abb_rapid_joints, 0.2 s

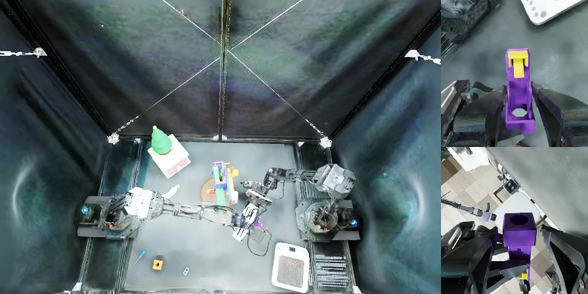R joints -37 10 45 -107 -75 159, -10 -136 122, -79 48 -38, -1 -64 -77, 50. L joints -6 32 -17 8 36 26, -43 -159 141, 1 -63 -78, -80 46 -39, 27. Camera -217 19 1256, 44 -1 -90, 1 -100 2
T_ROB_R: MoveAbsJ [-36.6,10.3,44.7,-107.0,-74.8,159.4], vmax, fine, tool0;
T_ROB_R: g_MoveTo 50.1;
T_ROB_L: MoveAbsJ [-5.7,31.7,-17.0,7.6,36.3,25.7], vmax, fine, tool0;
T_ROB_L: g_MoveTo 26.8;

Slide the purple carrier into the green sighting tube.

T_ROB_R: MoveAbsJ [-36.4,10.3,44.4,-107.5,-74.6,160.0], vmax, fine, tool0;
T_ROB_R: g_MoveTo 44.9;
T_ROB_L: g_MoveTo 0.0;
